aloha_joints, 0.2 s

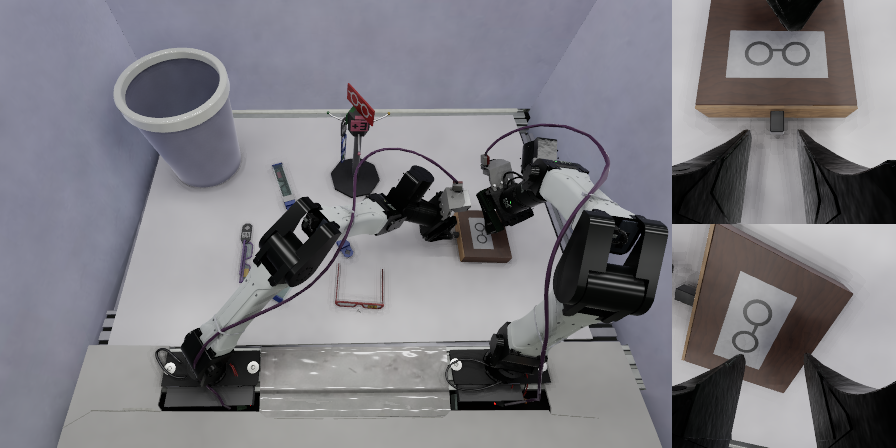R joints -12 96 65 -44 -13 -34, 320 -354 72, 29 14 -95, 41 -91 -1, 49. L joints -52 145 107 9 37 17, 324 -251 43, -3 -92 -39, -100 3 2, 36. Camera -112 42 851, 49 0 -87, -1 -100 0
[-0.907, 2.537, 1.867, 0.153, 0.638, 0.304, 0.42, -0.203, 1.675, 1.134, -0.767, -0.218, -0.595, 0.57]

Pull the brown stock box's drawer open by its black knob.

[-0.920, 2.572, 1.875, 0.204, 0.630, 0.307, 0.34, -0.199, 1.685, 1.090, -0.694, -0.207, -0.586, 0.58]
